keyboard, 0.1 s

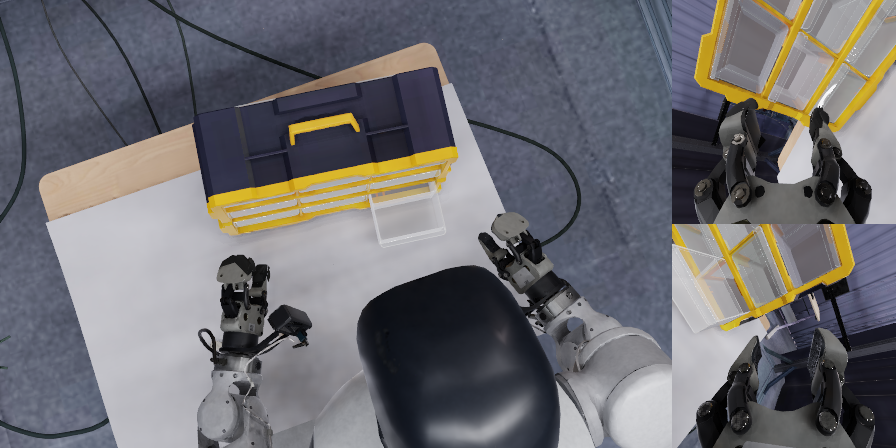R 254 1606 251, -62 9 78, 32 -88 36, 56. L -140 1617 191, 10 7 99, 50 86 -11, 55. Camera 1815, 0 99 16, 100 0 0

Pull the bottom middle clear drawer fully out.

R> a9 f11 s12 i4 q2 l2 x1 L> d18 f10 w6 i2 e2 j4 x1
